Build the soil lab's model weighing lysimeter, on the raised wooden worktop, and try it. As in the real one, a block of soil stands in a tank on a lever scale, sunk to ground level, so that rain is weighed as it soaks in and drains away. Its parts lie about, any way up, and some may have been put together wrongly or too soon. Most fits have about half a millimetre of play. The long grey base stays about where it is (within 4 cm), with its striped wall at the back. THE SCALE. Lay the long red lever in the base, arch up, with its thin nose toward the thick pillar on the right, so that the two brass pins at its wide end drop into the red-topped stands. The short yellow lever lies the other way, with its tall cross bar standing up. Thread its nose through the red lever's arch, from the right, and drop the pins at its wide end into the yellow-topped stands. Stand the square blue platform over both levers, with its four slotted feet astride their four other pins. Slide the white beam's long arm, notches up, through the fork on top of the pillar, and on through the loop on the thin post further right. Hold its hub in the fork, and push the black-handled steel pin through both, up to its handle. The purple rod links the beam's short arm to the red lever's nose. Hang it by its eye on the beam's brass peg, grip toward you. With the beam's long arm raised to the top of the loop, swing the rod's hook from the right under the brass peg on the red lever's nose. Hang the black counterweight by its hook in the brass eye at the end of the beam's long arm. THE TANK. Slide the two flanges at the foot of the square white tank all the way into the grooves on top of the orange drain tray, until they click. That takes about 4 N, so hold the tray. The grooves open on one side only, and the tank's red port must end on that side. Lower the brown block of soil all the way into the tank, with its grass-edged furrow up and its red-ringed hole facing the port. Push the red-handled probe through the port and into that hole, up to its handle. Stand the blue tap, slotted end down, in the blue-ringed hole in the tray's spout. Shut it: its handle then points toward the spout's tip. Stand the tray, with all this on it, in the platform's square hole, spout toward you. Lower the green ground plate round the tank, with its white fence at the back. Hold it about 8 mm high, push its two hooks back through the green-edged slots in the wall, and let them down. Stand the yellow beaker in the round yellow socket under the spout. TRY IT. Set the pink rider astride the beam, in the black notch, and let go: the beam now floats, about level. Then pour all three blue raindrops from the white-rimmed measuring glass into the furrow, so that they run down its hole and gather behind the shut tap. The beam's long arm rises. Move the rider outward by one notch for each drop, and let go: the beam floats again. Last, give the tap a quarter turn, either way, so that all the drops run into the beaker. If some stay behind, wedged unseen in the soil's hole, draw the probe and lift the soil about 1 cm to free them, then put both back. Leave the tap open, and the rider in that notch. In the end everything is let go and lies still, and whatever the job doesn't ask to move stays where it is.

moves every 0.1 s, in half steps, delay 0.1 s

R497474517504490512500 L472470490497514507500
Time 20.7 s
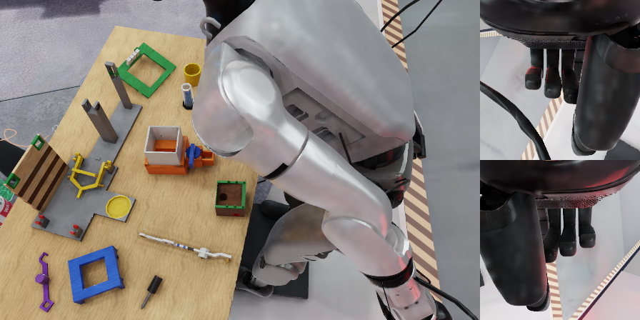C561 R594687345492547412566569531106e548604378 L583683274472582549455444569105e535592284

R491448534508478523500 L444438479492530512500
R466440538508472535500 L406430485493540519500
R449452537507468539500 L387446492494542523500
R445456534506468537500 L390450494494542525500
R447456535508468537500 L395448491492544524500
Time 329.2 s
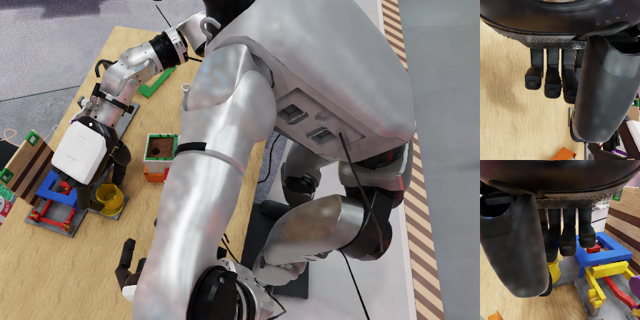C561 R433665325511598484447493416043e483616384 L462656294457508590578453541055e489578261

R490482488499496506490
R492486489499496506490
R494490491
R499494494
R499496496
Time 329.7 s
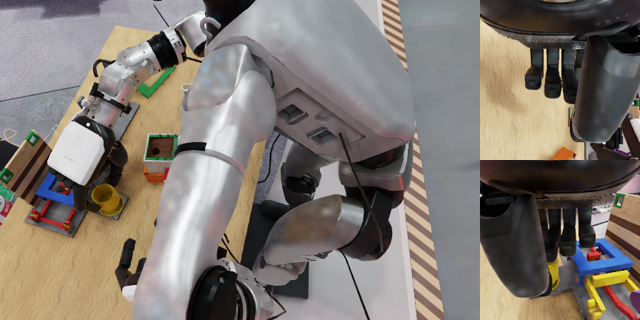C561 R432664324509598484448491415043e482616384 L462656294457508590578453541055e489578261

R500496498
hold
hold
hold
hold
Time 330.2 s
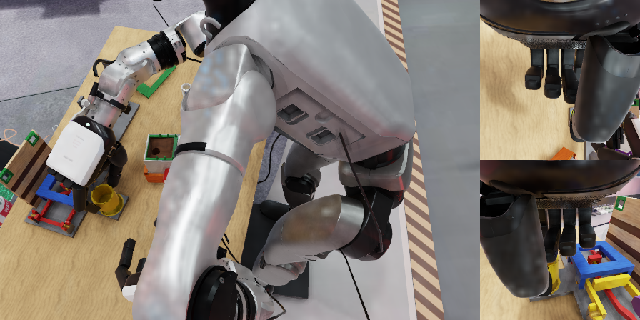C561 R432663323508598484449490415043e482616384 L462656294457508590578453541055e489578261

R500506502
R502510502502500498490
R502514502
R506516501
R504510499
R502506498
R504506499
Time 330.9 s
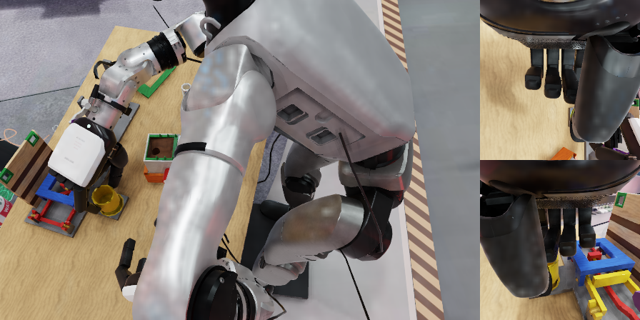C561 R432665323509598484448491415043e482616384 L462656294457508590578453541055e489578261

R504506499
R504502499
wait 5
R504504499
R506506499
R504506499
R502506498
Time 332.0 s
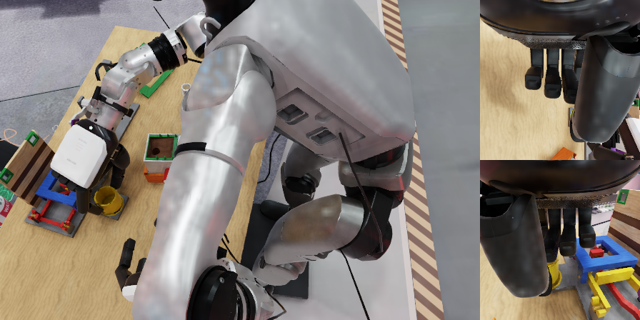C561 R433666323510598485449492415043e482616383 L462656294457508590578453541055e489578261

R500508498
R500510500
R498510502
R500510500
R500510502
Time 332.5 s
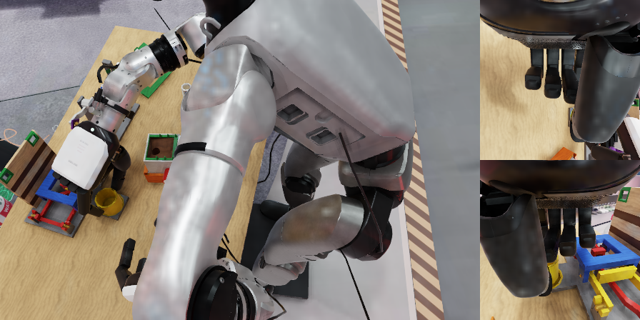C561 R432667322509598483448490415043e482617383 L462656294457508590578453541055e489578261

R501510504
R500500500500500500490
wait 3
R501500504
R501500506
R501500508
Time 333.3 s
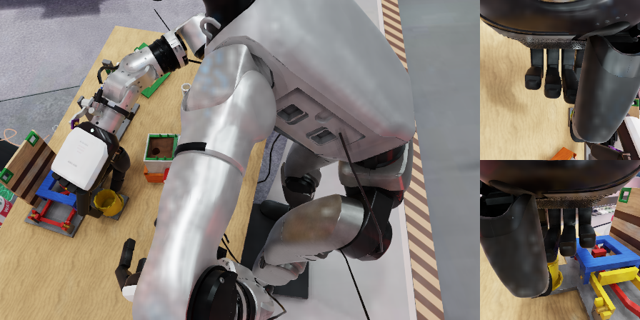C561 R432667322508598482448489415043e482617383 L462656294457508590578453541055e489578261

R500500510
R499502508
R501500504
R500502502
hold
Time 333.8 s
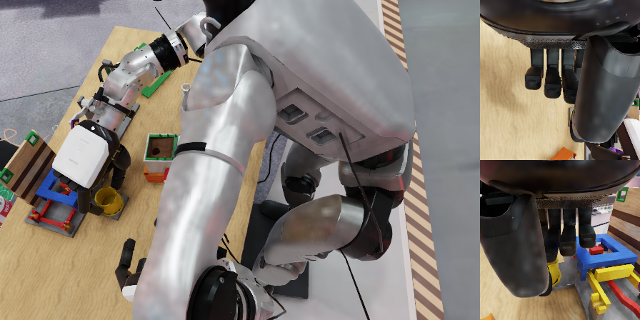C561 R432667323508598483448490415043e483617384 L462656294457508590578453541055e489578261

R500504502
R500506502
R500506502
R500506502
R502506500
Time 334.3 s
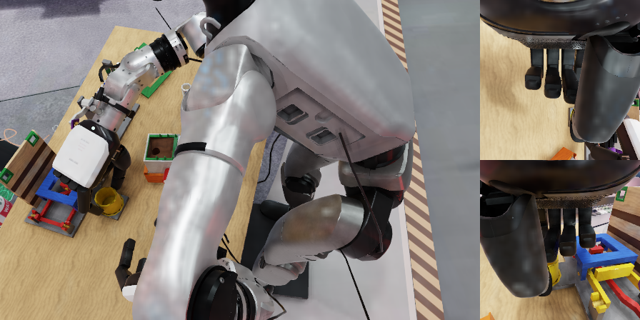C561 R432667324508598482448489415043e483617384 L462656294457508590578453541055e489578261

R502506500
R502504500
R502504502
hold
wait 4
R502502502500500500537
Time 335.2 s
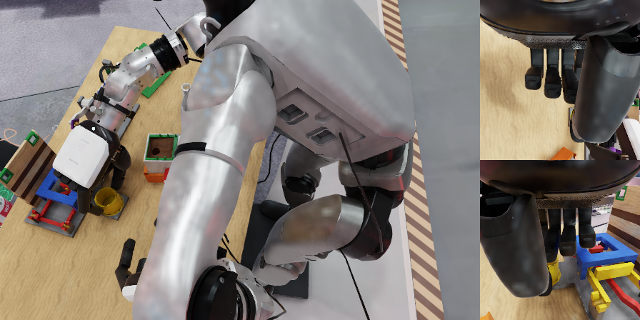C561 R432668323508598482448489415043e483617384 L462656294457508590578453541055e489578261

R502502500500500500537
R500502500500500500522
R496498501500500500506
R496496499500500500505
R495494497
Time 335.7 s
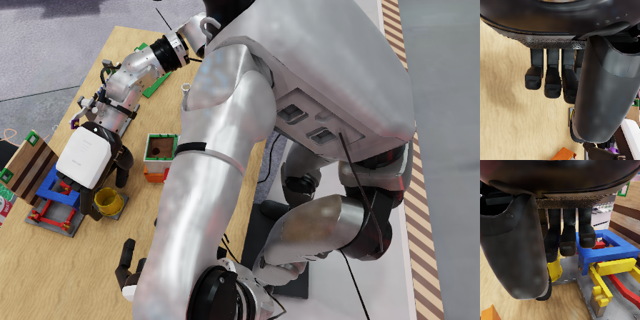C561 R433669324509598483449490415066e483617384 L462656294457508590578453541055e489578261

R495494497
R497482496
R497472496
R499454494
R499446496
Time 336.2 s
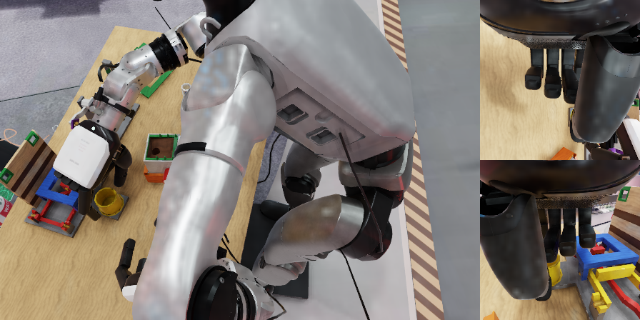C561 R433664323509598484449491414067e483617385 L462656294457508590578453541055e489578261

R505436503497500505500
R512432508499496506500
R531430529503484516500
R546430545506476523500
R559440551507470527511
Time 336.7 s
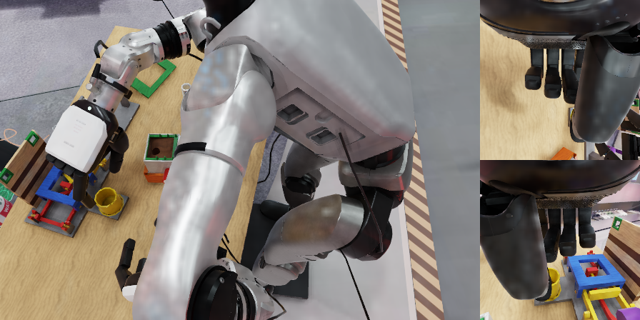C561 R436653329502599488456490411067e485616390 L462656294457508590578453541055e489578261

R562444542506470525511
R552458530503476520508
R554470534507476515515
R559478539509476515514
R561480540509476515509
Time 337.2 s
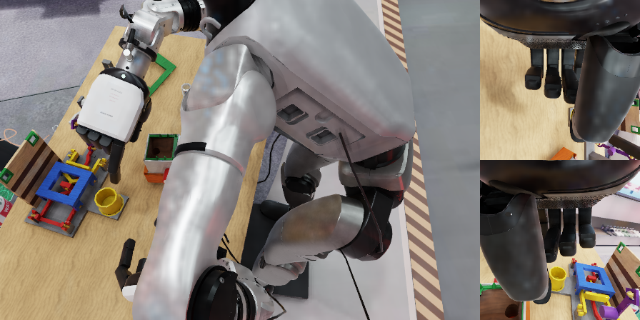C561 R448644338488599493477491403084e493613401 L462656294457508590578453541055e489578261

R556488529504480510508
R546494519501484504508
R539500516502488502506
R533502515502490500500
R529502513502492500500
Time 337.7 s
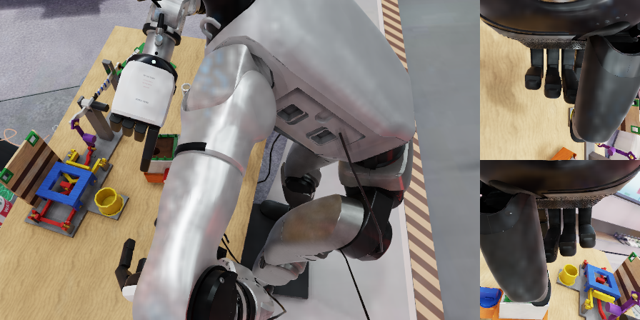C561 R457643342483598495489493401089e498610408 L462656294457508590578453541056e489578261

R524504512502494498500
R522504509
R520504509500496498500
R520504509500496498500
R518506511502496498500
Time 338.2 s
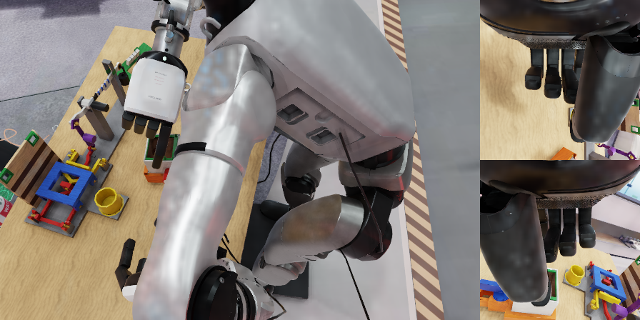C561 R461643344483598495494493400089e501609410 L462656294457508590578453541056e489578261

R512506510
R508506509
R507506505
R507506505
R505508505
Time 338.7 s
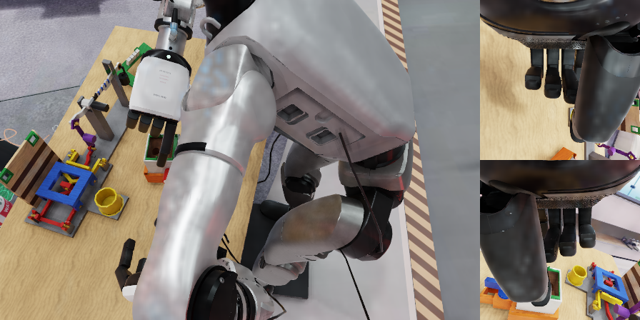C561 R462643344483598495495494400089e502608410 L462656294457508590578453541056e489578261

R505506505
R503506506
R501504504
hold
hold
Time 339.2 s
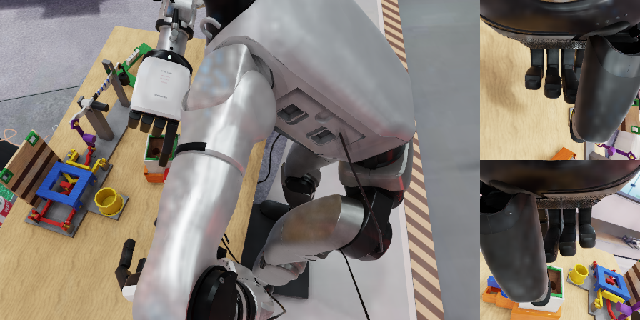C561 R463643345484599495495494400089e502608410 L462656294457508590578453541056e489578261

hold
R498512500
R494524501
R492536501
R494540501
R498530500
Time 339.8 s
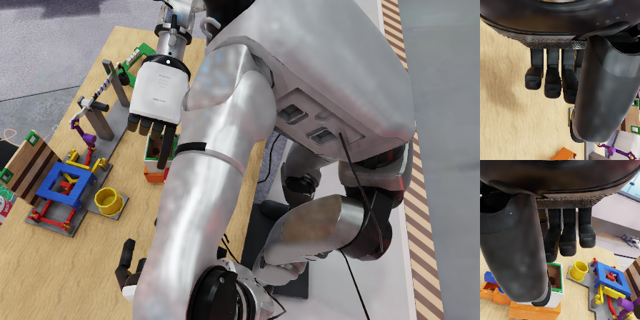C561 R461648345484599495494494400089e503610409 L462656294457508590578453541056e489578261

R500526500
R500522498
R499520496
R500520498
R502512498
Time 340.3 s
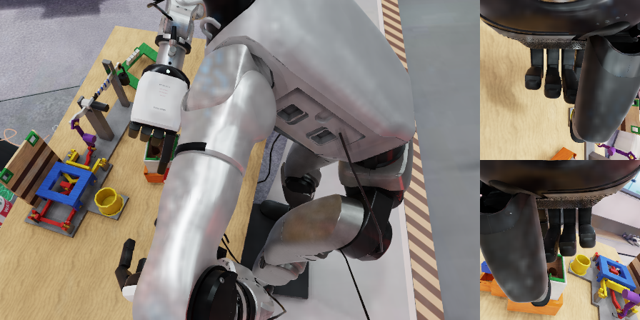C561 R460653345484599496494495400089e504611408 L462656294457508590578453541056e489578261

R502512498
R503514495
R503514495
R503510495
R503504495
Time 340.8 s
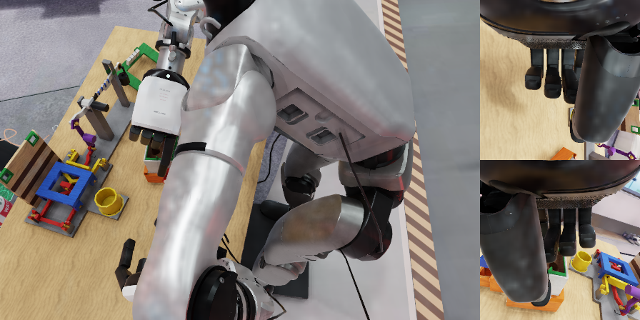C561 R460655346484599496494495400089e504612407 L462656294457508590578453541056e489578261

R505500495500498500460
R503498495498498500460
R503498495498498500460
R504500497500498500460
R504500497500498500460
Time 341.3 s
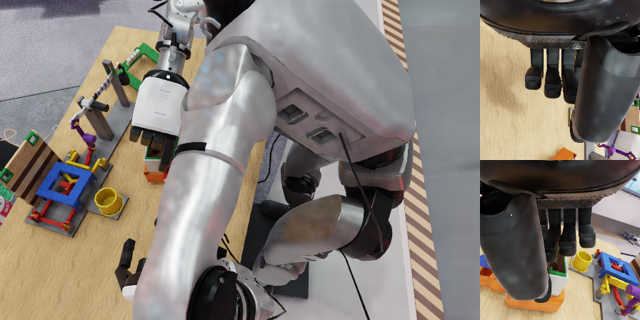C561 R460655346484599496494495400066e504612407 L462656294457508590578453541056e489578261

R504500497500498500460
R504500497
R504500497
R504500497
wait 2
R502486498
R500470500
R498452498500502498490
R488434490
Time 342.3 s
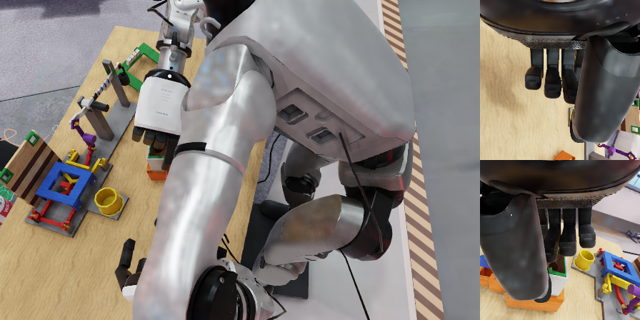C561 R462654347485599500496499400066e502611407 L462656294457508590578453541056e489578261

R479418483492504501490
R475414484492506501490
R468420477494508499490
R461428470492508499490
R461450474493508497490
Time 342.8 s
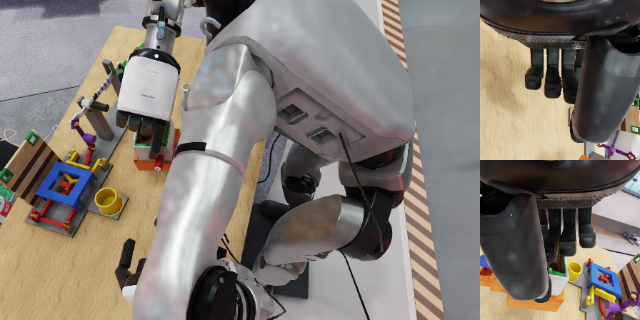C561 R455638343483599499494498400066e494608408 L462656294457508590578453541056e489578261

R470468481493510497490
R474482490495510497490
R472480490496508501490
R470478491494508501490
R470478491494508501490
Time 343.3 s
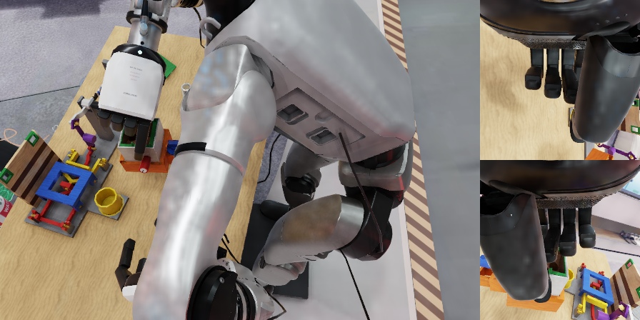C561 R453636341485599500492499400066e489608406 L462656294457508590578453541056e489578261

R472478490494508501490
R472478492494508503490
R479480493494506503490
R481482497494506503490
R481482497494506503490
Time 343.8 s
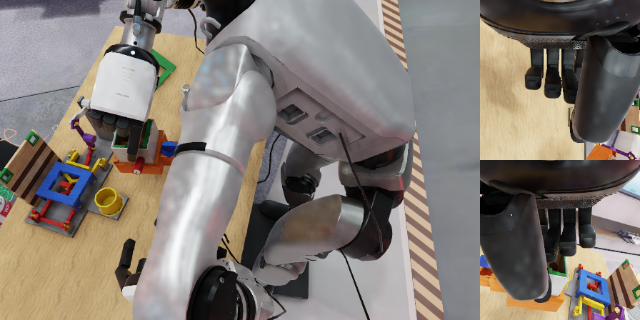C561 R451635340485599500490498400066e487607405 L462656294457508590578453541056e489578261

R481482497494506503490
R481482497494506503490
R486486498496504503490
R489490498
R494494499
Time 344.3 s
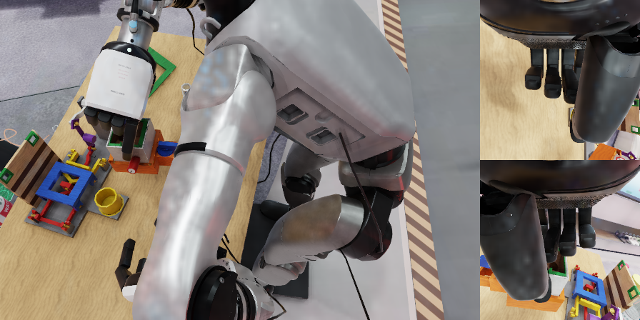C561 R449634340485599499488497401066e486607405 L462656294457508590578453541056e489578261

R498498500
R498498500
hold
hold
hold
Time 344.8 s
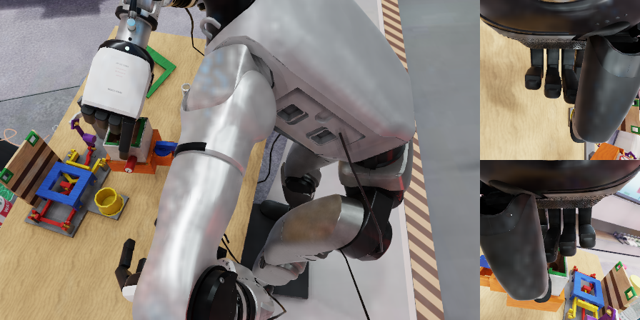C561 R449633340484599498488496401066e485607404 L462656294457508590578453541056e489578261

hold
R478498487500504498490
R456496477500510498490
R438496468500514498490
R433502473502516500490
R429504477504516499490
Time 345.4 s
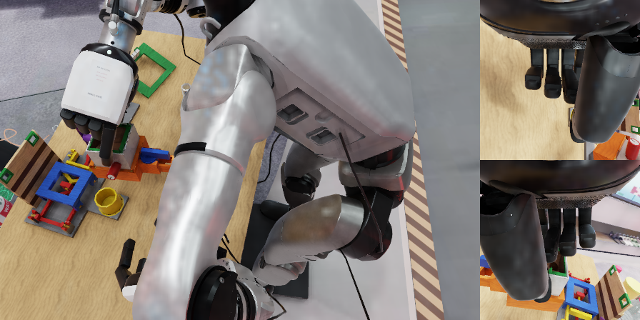C561 R439631333485599497482494402066e479607397 L462656294457508590578453541056e489578261

R430502479504516499490
R428504484504516499490
R427504486502514500490
R428506492502514502490
R432506495502512502490
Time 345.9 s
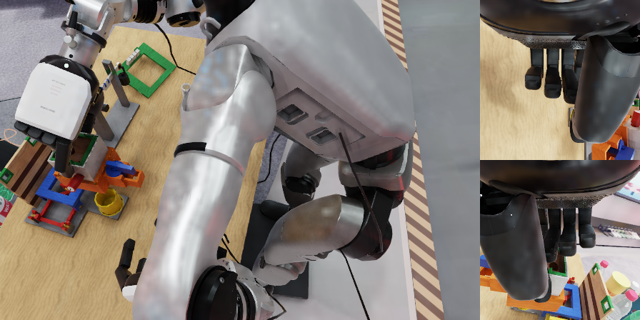C561 R426632330487599499472495404066e472605390 L462656294457508590578453541056e489578261

R449504498503508504490
R457504499503506504490
R463502498
R465498496501502504490
R469498497
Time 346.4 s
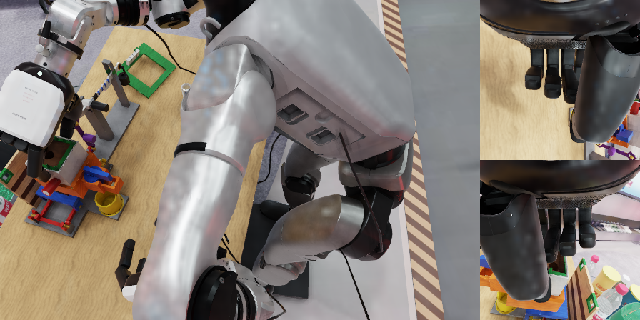C561 R418634329487599501467496406066e468602387 L462656294457508590578453541056e489578261

R477496498
R482498499
R484498499
R481500497
R481500497
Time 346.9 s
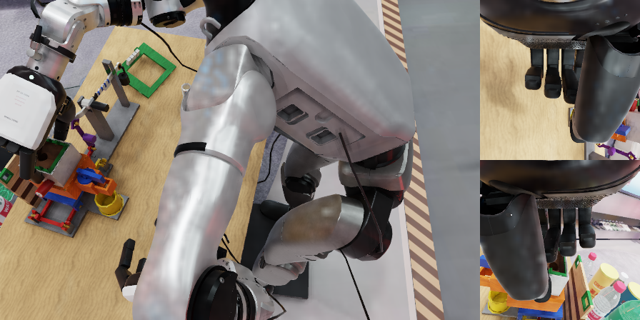C561 R414636329488599501466497406066e467600385 L462656294457508590578453541056e489578261

R483496497
R489492498
R491488497499500506490
R493486495499500506490
R493486497499500506490
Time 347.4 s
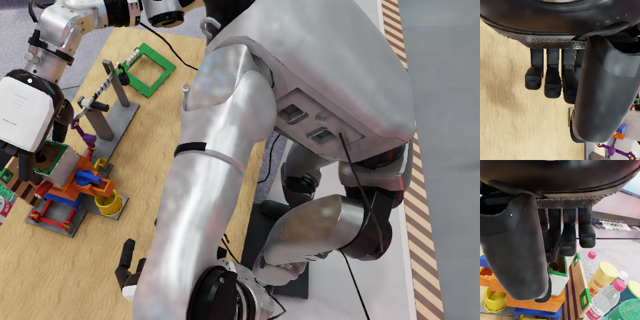C561 R414637329488599501466497406066e467600384 L462656294457508590578453541056e489578261

R491486497
R494488499
R494492499
R498492498
R498494498
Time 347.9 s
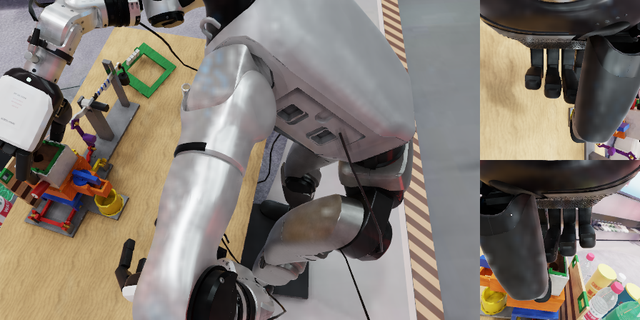C561 R413636329486599501466496406066e467600384 L462656294457508590578453541056e489578261

R500496498
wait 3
R496506501
R492510503
R494510503
R496514503504500501490
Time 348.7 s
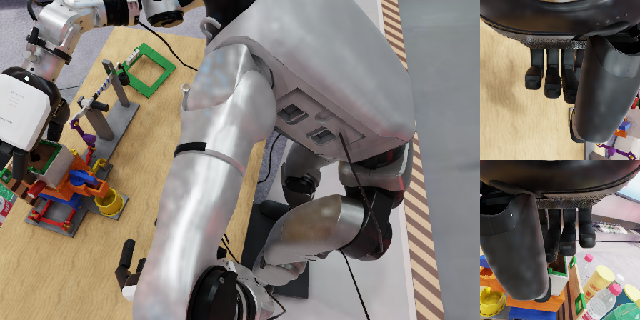C561 R412636329485599500466495406066e466599384 L462656294457508590578453541056e489578261

R498518500
R498516500
R498518502
R500520502
R502518500
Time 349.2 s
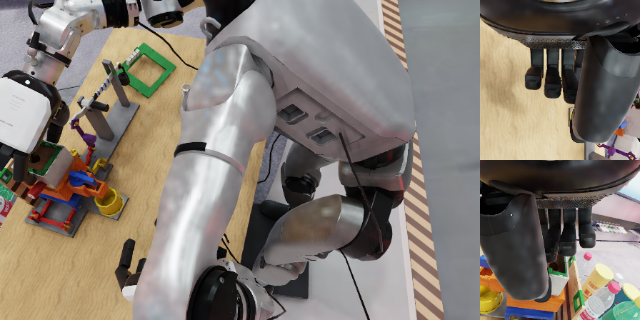C561 R411638329484599502466496406066e466599384 L462656294457508590578453541056e489578261

R504514499
R504512499
R504512501
R504512501
R504510501
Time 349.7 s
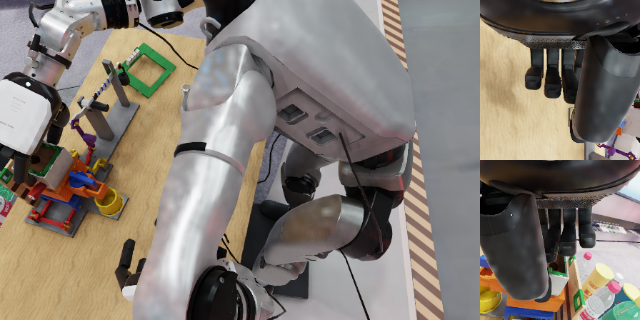C561 R411639329484599502466496406066e466600384 L462656294457508590578453541057e489578261

R504510501
R502506502
hold
hold
hold
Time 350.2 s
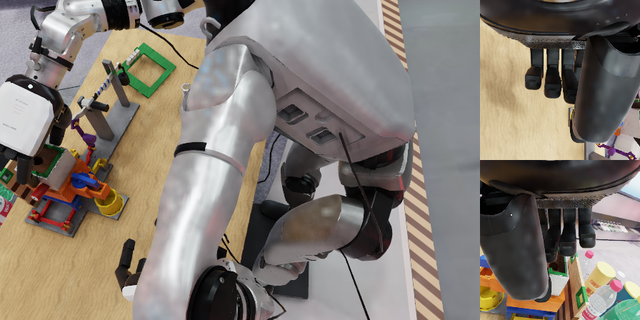C561 R411640329485599502466497406066e467600384 L462656294457508590578453541057e489578261

hold
R500504500
R500508500
R500512500
R500514500
R500514500
R500512500
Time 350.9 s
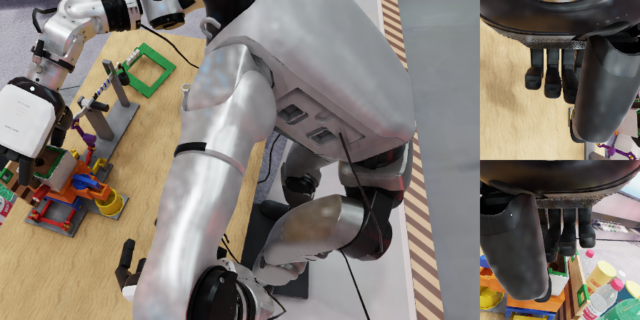C561 R411642329484599502466497406066e467600384 L462656294457508590578453541057e489578261

R500512500
R500514500
R500510500
R502508502
R502508502
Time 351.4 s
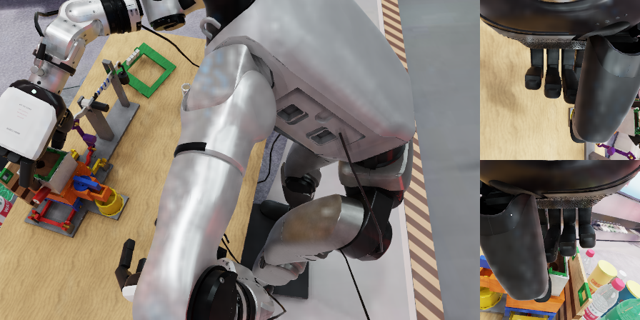C561 R411643329484599501466496406066e467601383 L462656294457508590578453541057e489578261

R502508502
R502506502
R502506502
R504506501
R502506502
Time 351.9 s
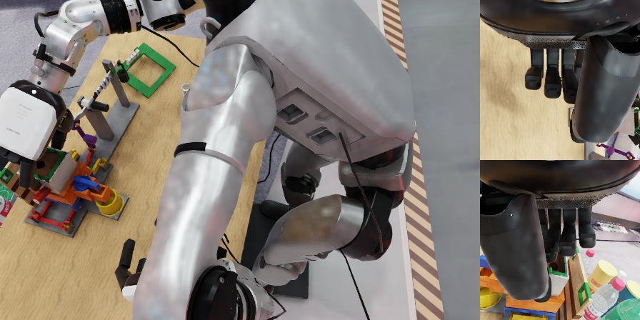C561 R411643329484599501466496406066e467601383 L462656294457508590578453541057e489578261

R502504502
R502504502
R502502502
R502502502
hold
